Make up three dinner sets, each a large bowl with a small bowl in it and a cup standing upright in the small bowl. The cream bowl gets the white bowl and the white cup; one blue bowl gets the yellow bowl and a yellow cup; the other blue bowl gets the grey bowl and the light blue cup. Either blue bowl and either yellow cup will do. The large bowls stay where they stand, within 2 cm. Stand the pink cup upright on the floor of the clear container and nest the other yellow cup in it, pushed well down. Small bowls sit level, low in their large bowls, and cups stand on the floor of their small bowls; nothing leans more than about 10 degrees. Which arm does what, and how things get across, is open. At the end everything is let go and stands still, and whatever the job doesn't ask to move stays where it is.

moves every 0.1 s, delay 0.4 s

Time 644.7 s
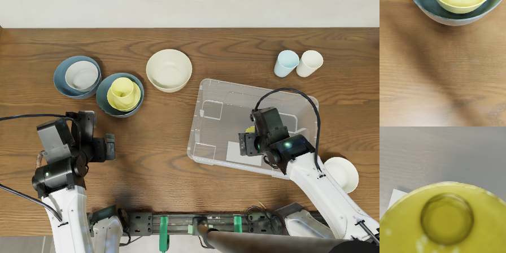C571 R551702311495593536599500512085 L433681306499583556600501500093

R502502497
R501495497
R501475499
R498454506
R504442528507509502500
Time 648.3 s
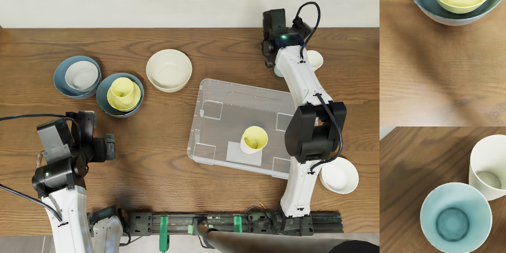C571 R584689385553572545565501424092 L433681306499583556600501500093

R507509498498502499500
R507509498498502499500
R507509498498502499500
R507509498498502499500
R506509498498502499500
R504508498
R502506499
R501503499
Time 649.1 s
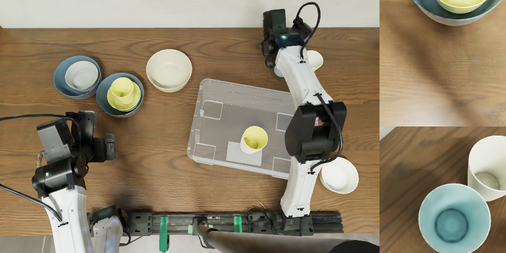C571 R584689385553572545564501423092 L433681306499583556600501500093

R501503499
R501503499
R501509499
R502515499
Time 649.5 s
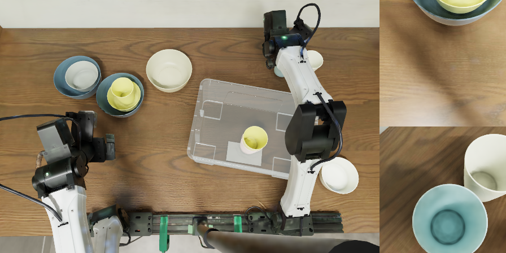C571 R585691385554572544563499423092 L433681306499583556600501500093

R505528502
R509539505
R512544506
R511544504497499499500
R508535504497498499500
R505527504497498499500
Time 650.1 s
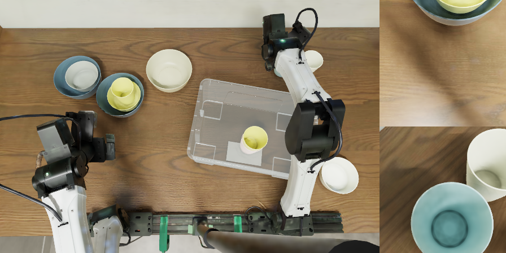C571 R586695386554571545563501422092 L433681306499583556600501500093

R503518503498498500500
R502513502
R500507502499497500465
R499505501498497500465
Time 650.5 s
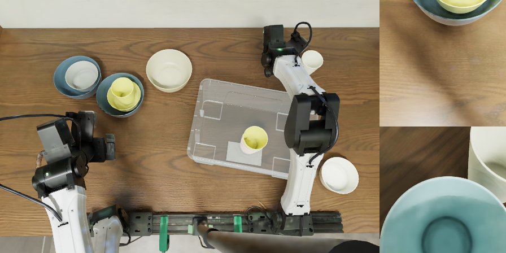C571 R590708388556571543561500421092 L433681306499583556600501500093

R498506500498497500482
R498505500498497500482
R498505500498498500482
R497497502498498500490
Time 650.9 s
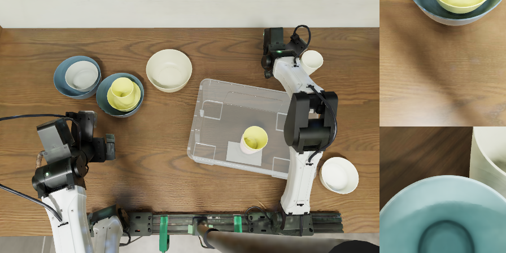C571 R591711388556571543561500421076 L433681306499583556600501500093

R496488505498498500490
R493463506499496500490
R490439509501493501490
R481417504504490501490
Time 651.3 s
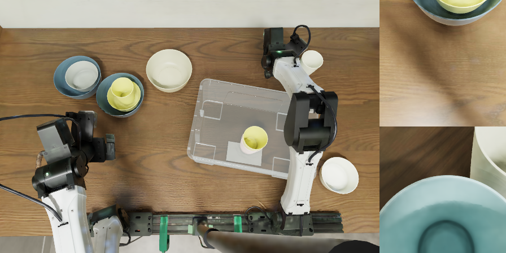C571 R591711388556571543561500421076 L433681306499583556600501500093

R472401499507487501490
R461393490509484501490
R448392485511481501490
R436407475509479502490
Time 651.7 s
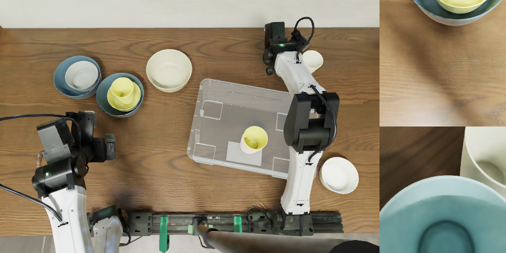C571 R591706386555574538563493422076 L433681306499583556600501500093

R431424467507479502490
R427449458504479502490
R426468452502479501490
R425482449501478501490
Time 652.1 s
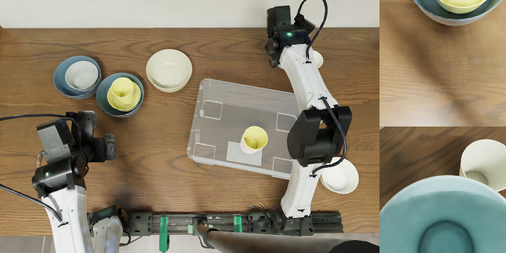C571 R582681381550574546572495431076 L433681306499583556600501500093

R426486447502479501490
R427485448503480502490
R427483449504481502490
R430483449504482503490
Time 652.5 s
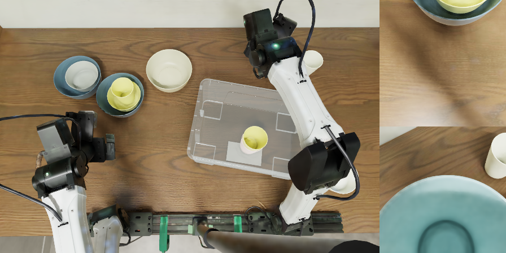C571 R559668368538573557585497447076 L433681306499583556600501500093

R432485447504483502490
R434486447504484503490
R434486447504484503490
R435488447503484503490
